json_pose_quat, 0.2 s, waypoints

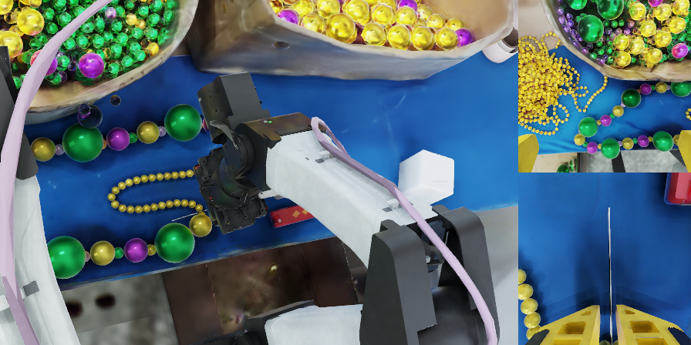R 207 -164 15, 1 -17 -98, -99 -12 1, 10. L 271 195 306, 45 0 -90, 1 -100 1, 94. Camera 24 202 865, 22 -44 -87, -25 -89 39
{"right": {"position": [0.207, -0.164, 0.015], "rotation": [0.062, 0.747, -0.659, 0.062], "gripper": 0.010}, "left": {"position": [0.271, 0.195, 0.306], "rotation": [0.004, 0.973, 0.009, 0.229], "gripper": 0.094}}

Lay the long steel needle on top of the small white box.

{"right": {"position": [0.207, -0.166, 0.009], "rotation": [0.060, 0.746, -0.660, 0.060]}}
